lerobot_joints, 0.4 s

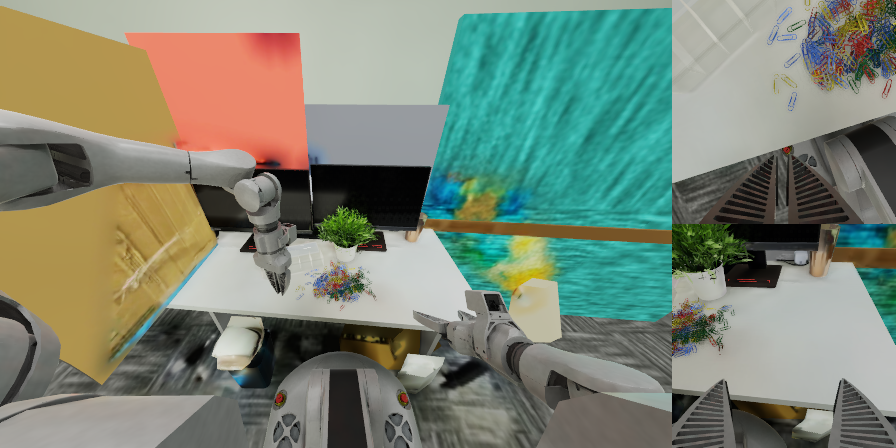R joints -119 0 16 -174 8 -77 9, 198 -264 106, 74 3 -67, 2 -100 -2, 119. L joints -38 53 119 -106 -157 60 56, 282 200 108, 0 0 -100, -40 -92 0, 10. Base. Camera -122 29 603, 85 -1 -52, 0 -100 0
{"right_j1.pos": -119.0, "right_j2.pos": 0.1, "right_j3.pos": 15.9, "right_j4.pos": -174.5, "right_j5.pos": 8.0, "right_j6.pos": -77.3, "right_j7.pos": 9.4, "right_grip.pos": 99, "left_j1.pos": -38.5, "left_j2.pos": 53.1, "left_j3.pos": 119.2, "left_j4.pos": -105.9, "left_j5.pos": -156.5, "left_j6.pos": 59.9, "left_j7.pos": 55.8, "left_grip.pos": 9, "forward.pos": 0.0, "left.pos": 0.0, "turn_left.pos": 0.0}

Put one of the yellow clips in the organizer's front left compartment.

{"right_j1.pos": -119.0, "right_j2.pos": 0.1, "right_j3.pos": 15.9, "right_j4.pos": -174.5, "right_j5.pos": 8.0, "right_j6.pos": -77.4, "right_j7.pos": 9.4, "right_grip.pos": 99, "left_j1.pos": -38.5, "left_j2.pos": 53.1, "left_j3.pos": 119.2, "left_j4.pos": -105.9, "left_j5.pos": -156.5, "left_j6.pos": 59.9, "left_j7.pos": 55.8, "left_grip.pos": 10, "forward.pos": 19.2, "left.pos": -4.7, "turn_left.pos": 0.0}
